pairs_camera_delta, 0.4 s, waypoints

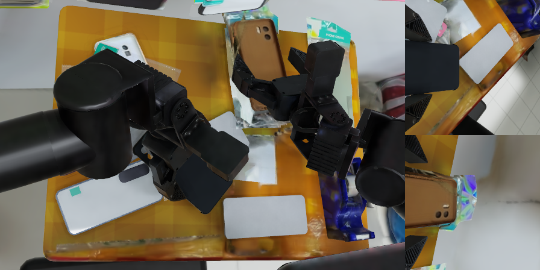R 106 -148 953, -33 -64 70, 94 -16 30, 100. L -13 67 879, 20 48 86, -62 74 -27, 78. Camera 903, 27 -20 -94

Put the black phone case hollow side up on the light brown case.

R: position x=+0 y=+0 z=+0 rotation rx=+0.0 ry=+0.0 rz=+0.1 grip=-1 | L: position x=+3 y=-4 z=-8 rotation rx=+0.4 ry=+0.3 rz=+0.1 grip=-10
